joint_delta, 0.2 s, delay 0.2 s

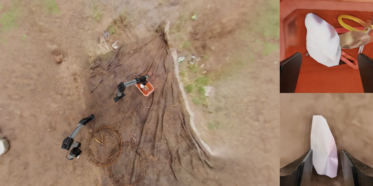R joints -54 149 75 51 0 0, 345 -777 19, 55 -74 -40, -80 -60 0, 39. L joints 81 113 92 -34 -3 -16, 75 787 223, 4 56 -83, 99 10 12, 79. Camera 384 466 1497, -16 12 -98, 61 79 0

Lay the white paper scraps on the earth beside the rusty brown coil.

R499398375521495500501 L505504409637523524501
